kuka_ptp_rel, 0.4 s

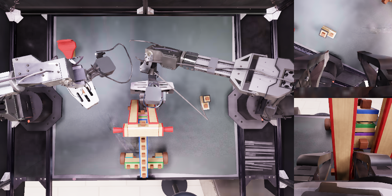R joints -20 28 -7 50 92 -119, -12 -22 145, -82 1 -57, 0 100 3, 31. L joints 13 -10 14 -4 95 -23, 51 207 220, -12 15 -98, -84 -55 2, 54. Camera 0 -1 846, 4 -1 -100, -1 -100 1

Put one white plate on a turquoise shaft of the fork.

R: GRIP(0.0)
L: PTP_REL {A1 5.49, A2 -0.25, A3 5.52, A4 -3.22, A5 -5.40, A6 -7.21}
L: GRIP(53.6)
